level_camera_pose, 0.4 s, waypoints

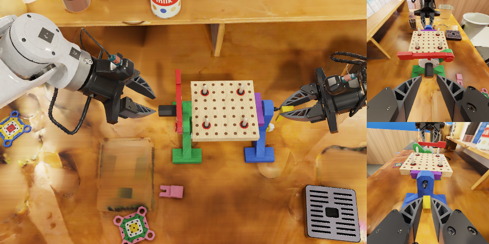R 238 677 338, -85 53 -3, -6 -3 100, 14. L -70 621 328, 69 72 1, 2 -1 -100, 43. Camera 784, 0 91 42, 100 0 0
R560669335415553497494497600014 L482655332569572501502499400043

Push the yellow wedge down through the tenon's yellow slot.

R559669333414551498498501600000 L483655332570572501502500400043
